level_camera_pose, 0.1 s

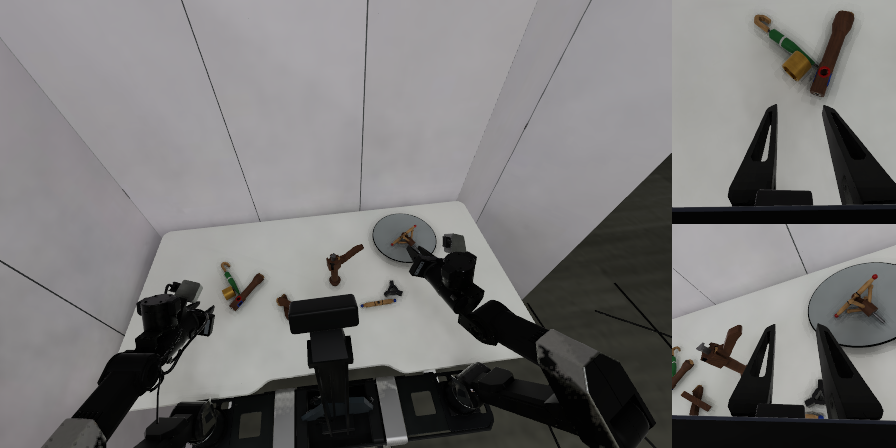R 188 595 429, -30 26 92, 88 44 17, 35. L -363 672 317, 1 64 77, 97 19 -16, 37. Camera 809, -3 75 66, 100 3 0
R547649357470526592588544517035 L409668329501564577597519484037

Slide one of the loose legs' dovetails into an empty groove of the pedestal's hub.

R540646360466523591584551518034 L411669331505568573595520475036
